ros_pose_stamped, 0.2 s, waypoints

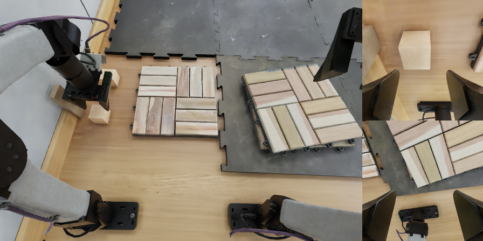R 275 -317 283, 42 -6 -90, -20 -98 -3, 87. L 316 286 85, 9 2 -100, -7 -100 -2, 71. Camera 58 3 560, 40 1 -92, 1 -100 -1
right_pose: {position: {x: 0.2754, y: -0.3174, z: 0.2835}, orientation: {x: 0.971, y: -0.099, z: 0.219, w: 0.008}}
right_gripper: {position: 0.0870}
left_pose: {position: {x: 0.3164, y: 0.2864, z: 0.0852}, orientation: {x: -0.998, y: 0.033, z: -0.044, w: 0.009}}
left_gripper: {position: 0.0713}

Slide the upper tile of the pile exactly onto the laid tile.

right_pose: {position: {x: 0.2913, y: -0.3441, z: 0.2614}, orientation: {x: 0.964, y: -0.178, z: 0.199, w: 0.001}}
left_pose: {position: {x: 0.3012, y: 0.2488, z: 0.1178}, orientation: {x: -0.993, y: 0.065, z: -0.095, w: -0.013}}
left_gripper: {position: 0.0720}
